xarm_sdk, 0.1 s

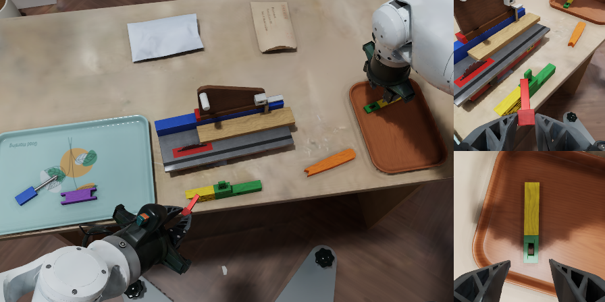R 540 -350 70, 6 -16 -99, -95 -31 -1, 33. L 303 92 133, 52 -56 -64, -73 -69 1, 14. Camera 87 43 824, 43 -6 -90, -14 -99 0
right.set_servo_cartesian([539.7, -349.7, 69.9, -179.7, -9.9, -72.2])
right.set_gripper_position(359)
left.set_servo_cartesian([303.3, 92.3, 132.8, 179.3, -49.9, -46.0])
left.set_gripper_position(153)

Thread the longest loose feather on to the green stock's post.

right.set_servo_cartesian([538.4, -348.8, 67.8, -179.8, -9.6, -72.3])
right.set_gripper_position(369)
left.set_servo_cartesian([303.3, 92.5, 132.8, 179.4, -49.9, -46.0])
left.set_gripper_position(0)
